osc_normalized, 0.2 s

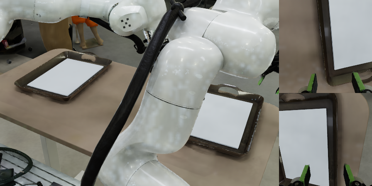R 641 -540 153, -1 29 -96, 6 -95 -29, 58. L 489 -250 152, 11 -29 -95, 5 -95 30, 58. Camera -410 -641 704, 74 43 -52, 51 -86 0

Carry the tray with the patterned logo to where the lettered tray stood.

[0.003, 0.001, -0.037, 0.000, 0.000, 0.000, -0.40, 0.002, -0.002, -0.037, 0.000, 0.000, 0.000, -0.40]
